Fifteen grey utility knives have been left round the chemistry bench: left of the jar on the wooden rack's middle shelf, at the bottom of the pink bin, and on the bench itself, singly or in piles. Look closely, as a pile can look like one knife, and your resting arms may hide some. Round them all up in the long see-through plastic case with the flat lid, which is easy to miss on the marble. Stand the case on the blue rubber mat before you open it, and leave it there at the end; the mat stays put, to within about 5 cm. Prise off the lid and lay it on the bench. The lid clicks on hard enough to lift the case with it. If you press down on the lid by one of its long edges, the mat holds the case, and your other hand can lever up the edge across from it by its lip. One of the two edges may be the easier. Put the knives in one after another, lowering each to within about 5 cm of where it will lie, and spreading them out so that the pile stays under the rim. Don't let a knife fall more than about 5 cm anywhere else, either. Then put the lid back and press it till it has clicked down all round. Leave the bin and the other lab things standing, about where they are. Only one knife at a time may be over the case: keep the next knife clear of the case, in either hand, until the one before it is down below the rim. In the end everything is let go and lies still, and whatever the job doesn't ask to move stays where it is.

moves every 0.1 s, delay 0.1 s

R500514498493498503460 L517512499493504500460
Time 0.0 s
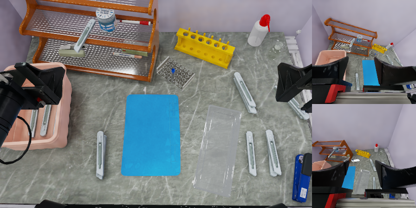C565 R567596317499507600599515500088 L439605324515511598597477487088

R500528495486496505460 L533525497485508499460
R499548491475493509463 L556541495475513499463
R496563488468490512490 L565548493469514498490
R491571484463487515494 L569552493466513498494
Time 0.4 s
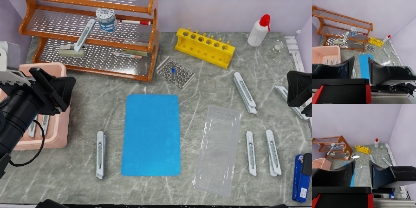C565 R569604316498520598598520498043 L451613322527525593595476479043

R487574481461485517500 L569554491464512497500
R484576478460484518500 L568554488464512497500
R484577476459484519500 L570546486465513495500
R484576475459484519500 L575545485465515494500
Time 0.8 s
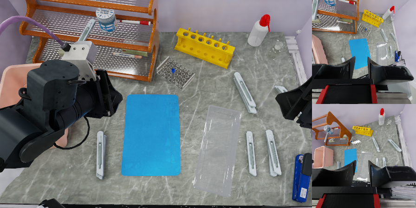C565 R570622314488548587595531495040 L471631322537555575593472475040

R485572474460484519500 L579546484464517493500
R485572474462483518500 L581546483463518493500
R485571474463484518500 L581544482463518493500
R484570475467485517500 L580544482464518492500
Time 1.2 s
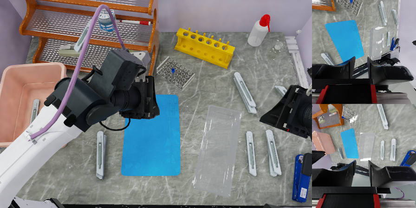C565 R568650309467578553587547486040 L497652319547579539588461473040

R484569479471487516500 L578545480465517492500
R484561484479489513500 L569547479469515493500
R485553490486491511500 L561546480474513493500
R485546498494494508500 L548543482481509494500
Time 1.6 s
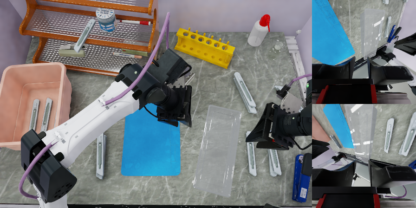C565 R565671302452585522582552477040 L517669316551586508584453475040

R485544503498495507500 L541540486487507493500
R485537505501496505500 L534530493493504492500
R486529507503497505500 L528526496496502492500
R490515508504499504500 L519517497498501494500
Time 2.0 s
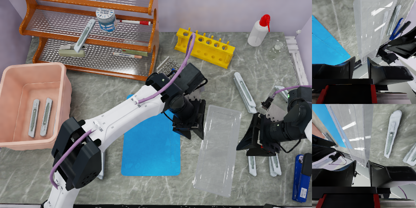C565 R562688301447584512581554475040 L528686311551585489582448477040

R492505507504500504500 L512510497498501496500
R494499505502500504500 L510503497498501496500
R493497501501500504500 L508500497498501497500
R493497498499499504500 L506500496497501497500
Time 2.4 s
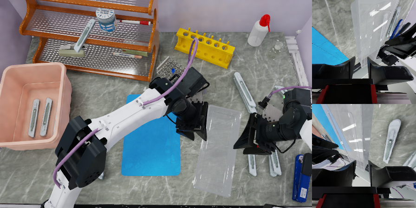C565 R561691303448584515581554477040 L531690312553584490581446477040

R493497497499499504500 L505500495497501498500
R494497497499499504500 L505500495497501498500
R496498497499499503500 L503501496
R497499497 L502500498
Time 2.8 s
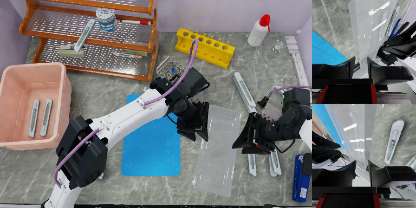C565 R560691303446583515580556478040 L532690311554583488580444478040

R499500497
R500500497
R500500497
R500500498
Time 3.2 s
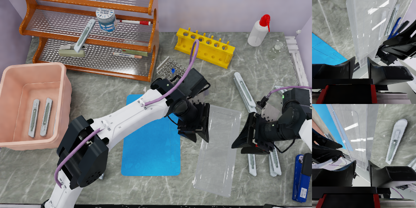C565 R560690303444582515579558478040 L532690310555583487580444478040

hold
hold
hold
hold
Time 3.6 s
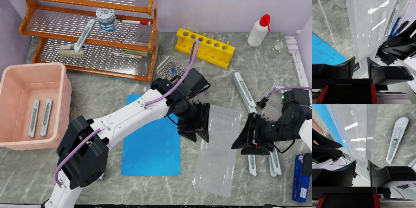C565 R559690302444582514579558477040 L532690310555583487580444478040

hold
R498512499499500500500 L502514498499500501500
R495524498497501501500 L504529494498500503500
R493530499 L507537493498501503500
R493529505 L507539491498501503500
R493514513505502499500 L511523494
R493506516508502497500 L513511497502500501500
